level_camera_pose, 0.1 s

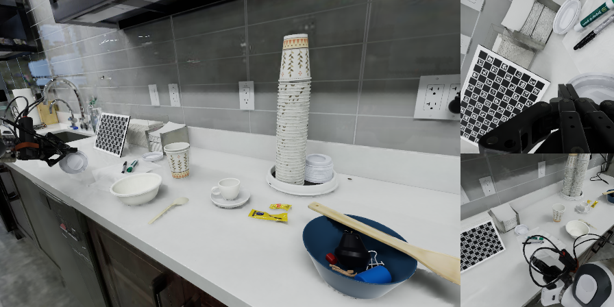R -625 248 872, 57 30 76, 20 85 -48, 2. Camera 361, -2 33 94, 100 6 0
R344562468557530576520585452002

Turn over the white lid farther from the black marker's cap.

R343561468557530577475595482000
